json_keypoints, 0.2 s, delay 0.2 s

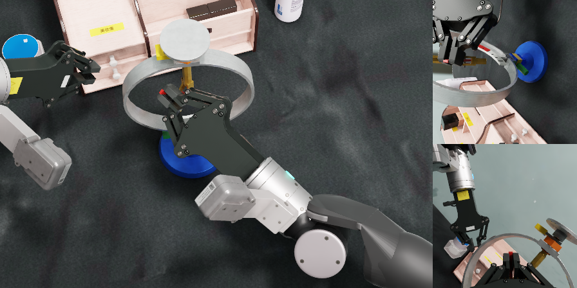R 503 59 187, 77 59 25, 32 -69 65, 5. L 595 154 123, 35 -71 -61, -32 52 -79, 12. Camera 95 78 860, 44 -8 -89, -19 -98 0
{"right": {"points": [410.7, -11.3, 157.7, 499.1, 67.9, 179.1, 507.2, 50.5, 195.4]}, "left": {"points": [553.2, 238.8, 196.8, 590.0, 162.0, 110.7, 600.3, 145.3, 135.9]}}

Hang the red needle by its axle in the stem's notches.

{"right": {"points": [403.7, 9.1, 159.1, 505.7, 68.5, 182.6, 509.9, 53.2, 194.7]}, "left": {"points": [553.0, 238.6, 196.8, 589.7, 162.0, 110.6, 600.1, 145.1, 136.0]}}
